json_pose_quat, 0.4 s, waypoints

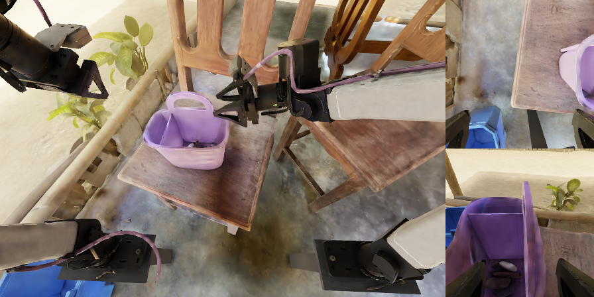R 314 38 706, 6 96 -28, 100 -7 -3, 54. L 284 319 774, 33 -7 -94, -20 -98 0, 80. Camera -5 16 1034, 51 3 -86, 3 -100 -2
{"right": {"position": [0.314, 0.038, 0.706], "rotation": [0.418, -0.590, -0.540, -0.431], "gripper": 0.054}, "left": {"position": [0.284, 0.319, 0.774], "rotation": [0.017, 0.980, -0.101, 0.170], "gripper": 0.080}}

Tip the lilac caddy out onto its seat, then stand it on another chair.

{"right": {"position": [0.326, 0.078, 0.703], "rotation": [0.413, -0.589, -0.537, -0.441], "gripper": 0.053}}
